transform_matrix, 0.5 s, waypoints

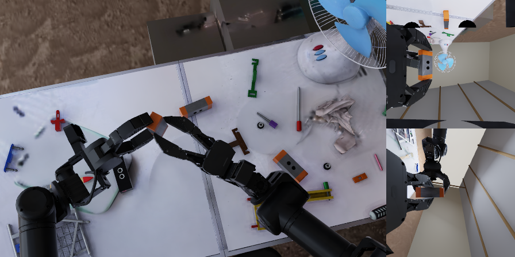R 468 -14 234, 69 68 24, 67 -73 15, 36. L 488 -9 240, 23 -96 14, -9 12 99, 96. Camera 150 21 1112, 32 -11 -94, -33 -94 0
right matrix: -0.275 0.668 0.691 0.468 -0.060 -0.729 0.681 -0.014 0.960 0.146 0.241 0.234; gripper: 0.036
left matrix: 0.969 -0.088 0.231 0.488 0.241 0.121 -0.963 -0.009 0.057 0.989 0.138 0.240; gripper: 0.096

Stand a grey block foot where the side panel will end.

right matrix: -0.277 0.669 0.690 0.467 -0.059 -0.728 0.683 -0.012 0.959 0.149 0.242 0.235; gripper: 0.047
left matrix: 0.969 -0.087 0.231 0.488 0.241 0.122 -0.963 -0.009 0.056 0.989 0.139 0.239; gripper: 0.054
